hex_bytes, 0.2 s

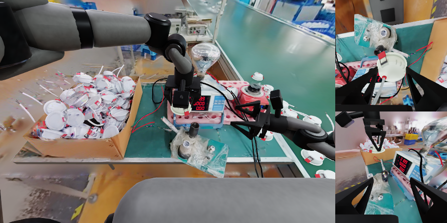R 243 355 327, -86 18 48, 49 2 87, 88. L 48 326 358, 1 100 -1, -99 1 14, 68. Base. Camera 556, 0 72 70, 100 0 0

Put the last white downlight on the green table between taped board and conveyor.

83F79D8AD89582B7CD0097EE6847FE8077F68D0802800800800
